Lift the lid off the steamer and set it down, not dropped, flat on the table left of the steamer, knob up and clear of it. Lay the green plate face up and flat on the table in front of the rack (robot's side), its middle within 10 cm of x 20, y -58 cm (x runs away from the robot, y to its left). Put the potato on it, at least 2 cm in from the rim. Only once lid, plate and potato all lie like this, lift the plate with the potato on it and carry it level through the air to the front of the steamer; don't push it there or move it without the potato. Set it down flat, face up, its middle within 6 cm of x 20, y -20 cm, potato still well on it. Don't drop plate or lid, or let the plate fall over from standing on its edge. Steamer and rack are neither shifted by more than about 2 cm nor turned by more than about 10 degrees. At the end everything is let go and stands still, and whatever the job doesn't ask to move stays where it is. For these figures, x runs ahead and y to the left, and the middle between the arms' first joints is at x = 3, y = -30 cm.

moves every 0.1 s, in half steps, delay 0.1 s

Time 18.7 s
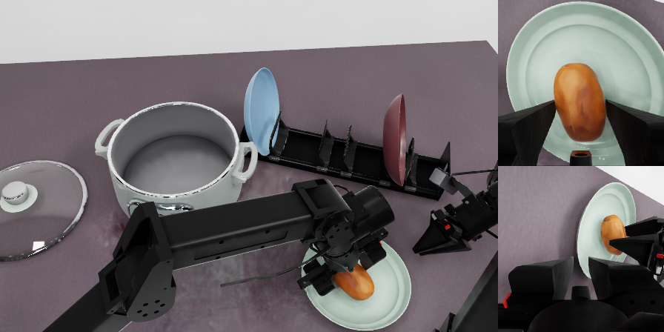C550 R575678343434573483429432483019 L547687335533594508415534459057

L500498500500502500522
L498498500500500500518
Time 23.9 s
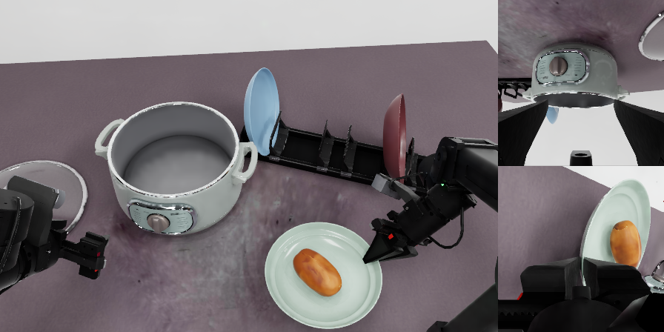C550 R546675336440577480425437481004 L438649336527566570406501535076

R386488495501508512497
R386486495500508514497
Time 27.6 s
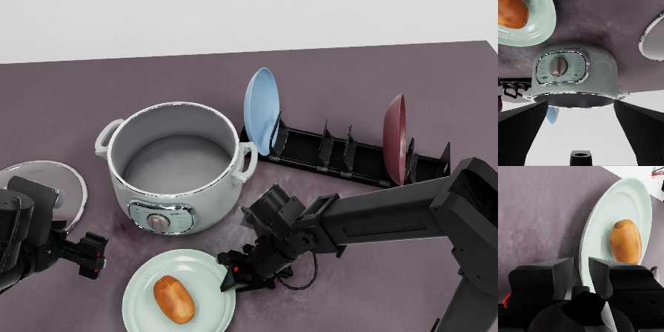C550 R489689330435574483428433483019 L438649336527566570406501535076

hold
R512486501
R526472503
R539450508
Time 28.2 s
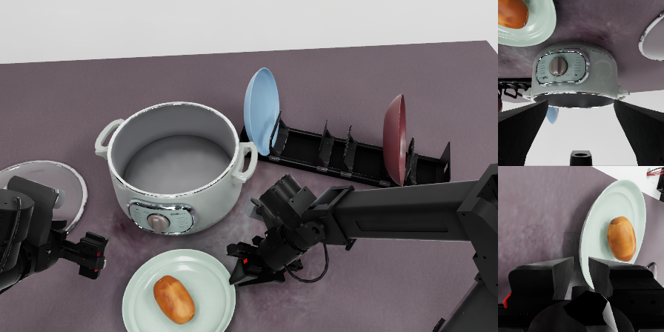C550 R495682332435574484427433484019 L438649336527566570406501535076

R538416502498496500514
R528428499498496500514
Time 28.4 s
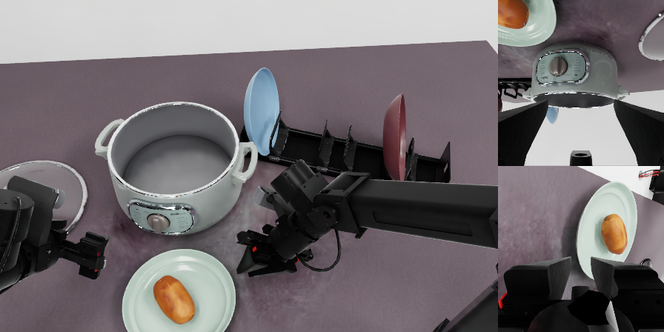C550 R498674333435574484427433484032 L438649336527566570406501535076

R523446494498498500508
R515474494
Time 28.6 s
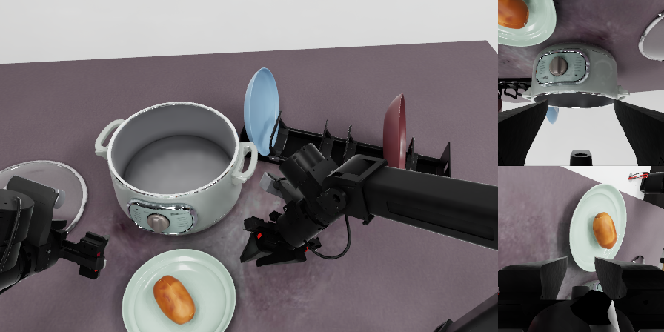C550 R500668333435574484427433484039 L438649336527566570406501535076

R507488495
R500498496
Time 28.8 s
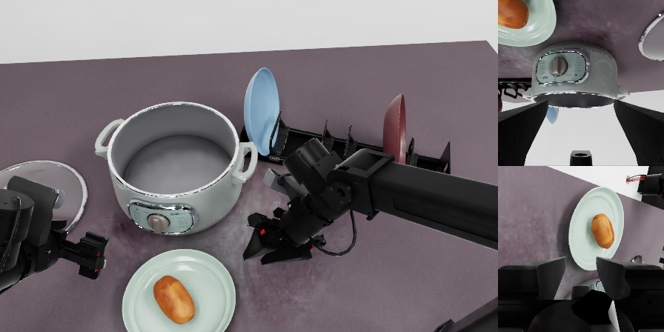C550 R501667333436575483427434484039 L438649336527566570406501535076

hold
hold
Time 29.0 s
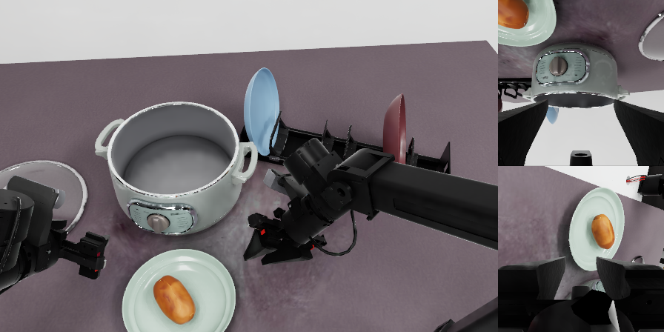C550 R501667333436575483427433484039 L438649336527566570406501535076

hold
hold
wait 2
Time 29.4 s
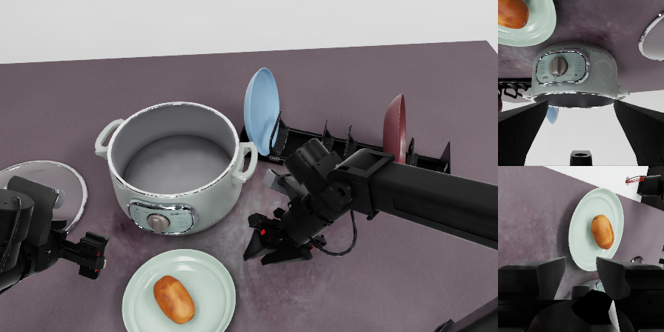C550 R501667333435574483427433484039 L438649336527566570406501535076

hold
hold
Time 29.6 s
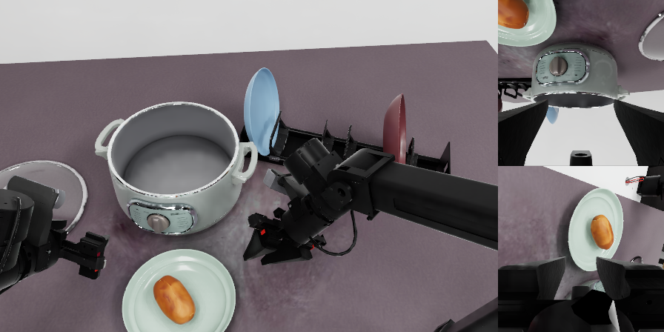C550 R501667333435574483428433484039 L438649336527566570406501535076

hold
hold
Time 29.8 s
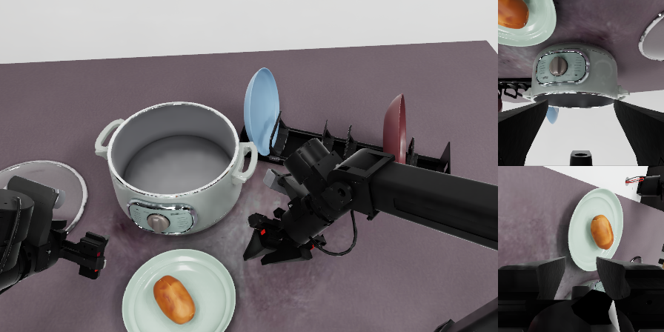C550 R501667333435574483428433484039 L438649336527566570406501535076

hold
hold
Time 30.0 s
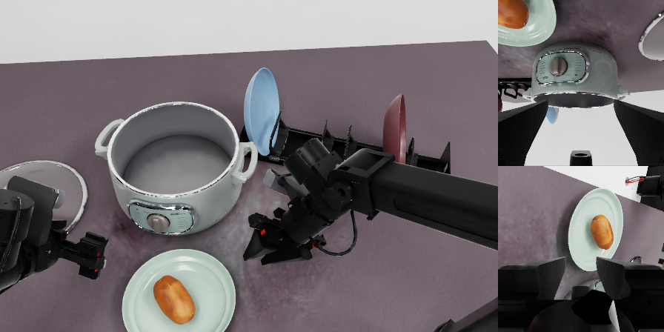C550 R501667333435574483428433484039 L438649336527566570406501535076

hold
hold
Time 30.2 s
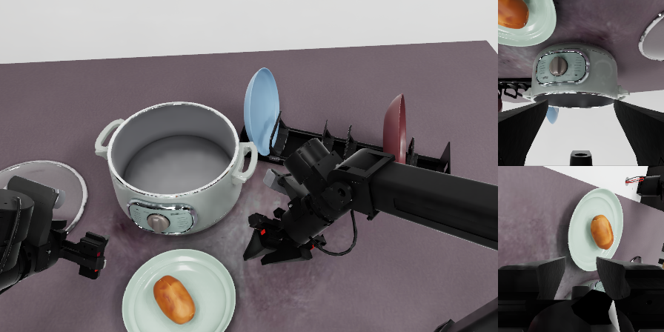C550 R501667333435574483428433484039 L438649336527566570406501535076

done
